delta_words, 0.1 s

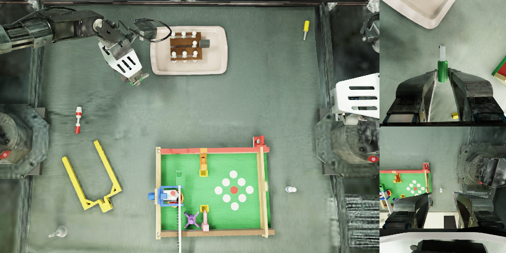R 293 520 117, 0 100 -1, 100 0 1, 35. L -137 796 277, 27 93 -25, 59 -37 -72, 14. Camera 858, 2 98 18, 100 -2 0

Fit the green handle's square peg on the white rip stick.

R right 0 tipaway 0 open 1 L right 30 up 13 near 28 tipnear 9 ccw 6 tipleft 1 close 14
